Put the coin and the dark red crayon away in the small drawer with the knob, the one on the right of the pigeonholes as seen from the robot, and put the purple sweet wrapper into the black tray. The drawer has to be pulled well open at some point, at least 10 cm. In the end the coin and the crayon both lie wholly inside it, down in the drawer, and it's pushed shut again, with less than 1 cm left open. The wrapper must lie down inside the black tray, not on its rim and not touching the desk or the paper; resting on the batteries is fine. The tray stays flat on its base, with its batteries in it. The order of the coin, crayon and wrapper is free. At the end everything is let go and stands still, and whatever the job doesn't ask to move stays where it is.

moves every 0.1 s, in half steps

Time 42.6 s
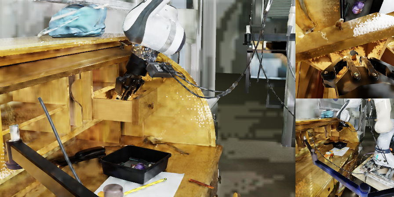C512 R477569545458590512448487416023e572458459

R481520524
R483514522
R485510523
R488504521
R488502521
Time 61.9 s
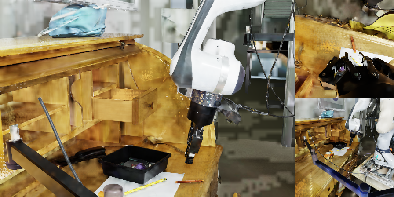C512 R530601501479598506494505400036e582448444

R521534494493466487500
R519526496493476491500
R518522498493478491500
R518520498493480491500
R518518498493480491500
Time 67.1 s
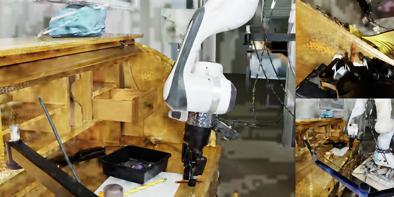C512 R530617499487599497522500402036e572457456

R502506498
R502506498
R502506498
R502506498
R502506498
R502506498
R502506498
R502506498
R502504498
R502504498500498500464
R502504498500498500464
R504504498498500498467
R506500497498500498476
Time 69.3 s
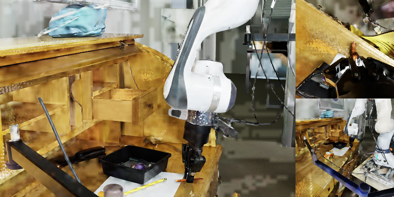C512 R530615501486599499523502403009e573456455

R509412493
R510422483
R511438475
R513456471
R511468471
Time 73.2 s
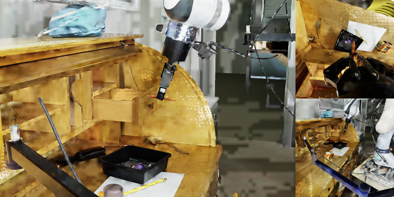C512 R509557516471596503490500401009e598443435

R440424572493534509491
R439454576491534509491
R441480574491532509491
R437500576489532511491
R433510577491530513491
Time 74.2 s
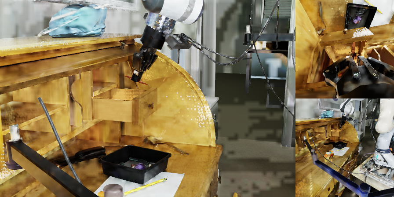C512 R489548542461591512455493411009e584449447

R438538568494522513491
R444562554495518509491
R451576541495512508491
R461560526495508506491
R466552516497506506491
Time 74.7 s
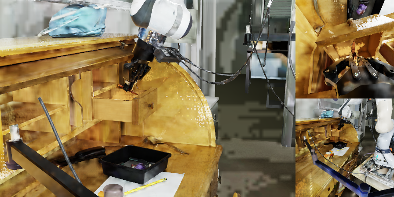C512 R482558551459590515448490415009e575455455

R471542511
R475538505
R477534504
R480530502
R482524502
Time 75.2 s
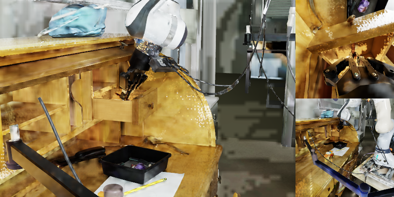C512 R480565552459590515446489417009e571458458

R484520502
R486518502
R486518502
R486518502
R486514500
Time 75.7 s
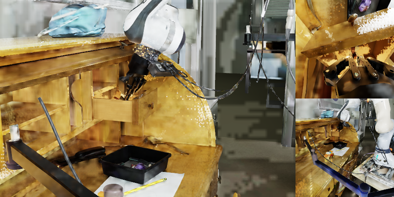C512 R479569552459590515446489417009e570460459

R488508501
R488504499
R490500499
R490500499
R490500499
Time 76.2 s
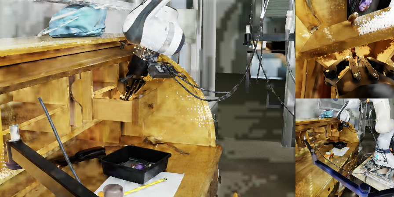C512 R478570552458590515446489416009e569461460

R492500499
R496500500
hold
hold
hold
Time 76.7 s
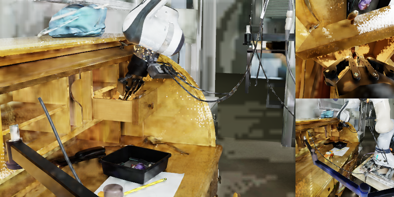C512 R478570552457589514447488416009e569461460

hold
R500500500500500498517
R500500500500500498517
R500500500500500498517
R500502500500500498508
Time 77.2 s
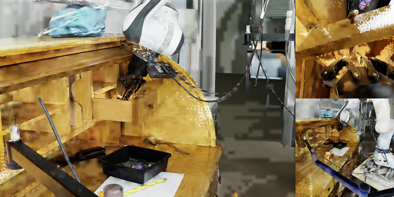C512 R477570552457589515447488416027e569461460

hold
hold
hold
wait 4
R510468497
R519436494
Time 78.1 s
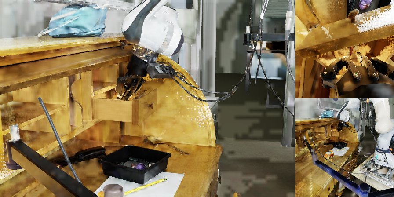C512 R477569553457589515447489416027e569460460

R529408489
R539388478
R560400464500496502510
R580420451506492503510
R580452447506492501508
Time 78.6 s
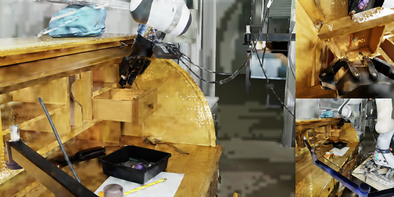C512 R482553553456588517448491415037e576454454

R593474438510488501500
R599486439516488502500
R593492444516488504500
R597496440517488506500
R601498439519486506500
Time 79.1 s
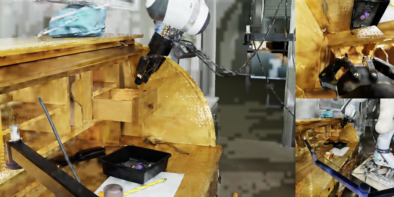C512 R494551547455587521453497412037e585448447

R591498444519488506500
R580522451521486506500
R565546457523486507500
R548570465524484505500
R533586473524486503500
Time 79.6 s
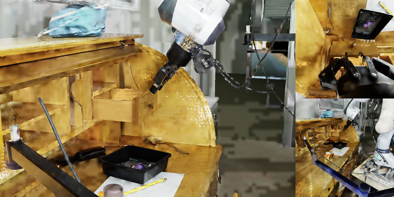C512 R506558540449581528460507408037e590446442

R508572487520488500500
R488556501516492498500
R471532511510496497500
R460514518508498499500
R445504522
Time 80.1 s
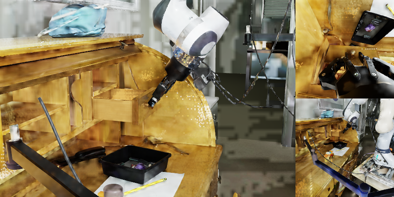C512 R503566540447579530465512407037e583448446

R435502527
R422502532
R409502536
R424502530
R420502531
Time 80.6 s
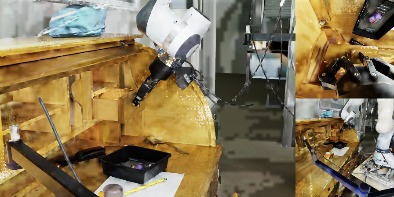C512 R490566544447579531466513407037e576452450

R422502532
R432502529
R438502529
R445502526
R453502525
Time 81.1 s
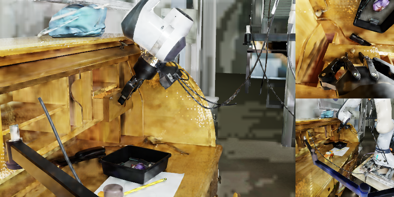C512 R479566548447579531466514407037e570457453

R459502524
R468502521
R478502518
R480502514
R483502512
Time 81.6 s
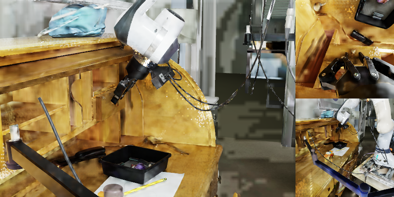C512 R473566550447579532465514407037e566459454

R485500510
R485500510
R483500510
R485502508
R489502507
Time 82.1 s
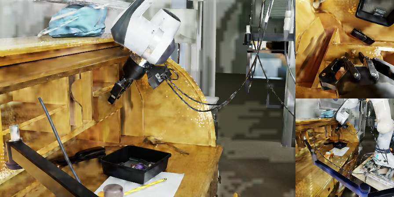C512 R471566551448579532465515407037e564461454

R493502505
R498502504
hold
hold
hold
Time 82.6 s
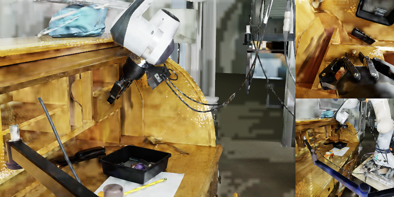C512 R470566552448579532465514408037e564461455

hold
hold
hold
R526474487500500500540
R553450474500500500540
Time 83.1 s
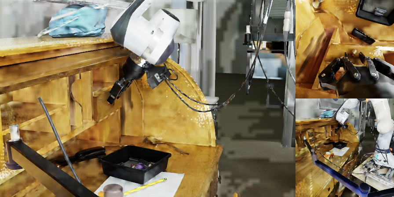C512 R470566552448579532464514408040e564461455

R581426461500500500540
R605412443498500500535
R591430442496498500526
R571456443496498500517
R549482453496498500509
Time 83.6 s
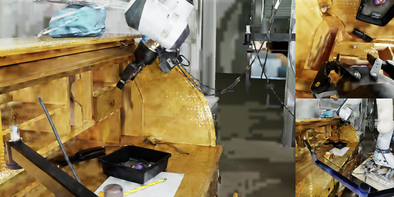C512 R480553549447578534464515408084e574453449

R534500462
R527508471
R523506476
R520500482
R513494487
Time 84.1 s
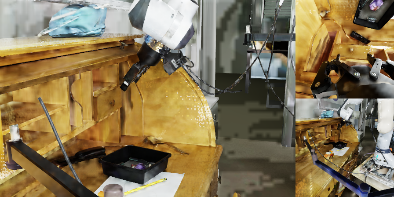C512 R483555546448579532464513408084e576451447

R509492493
R502494496
hold
R498502502
R498504504
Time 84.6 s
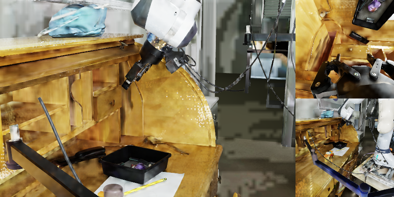C512 R484553545447579532464513408084e578450446

R497504506
R497502506
R497502506
R497502506
R497502506
R497504506
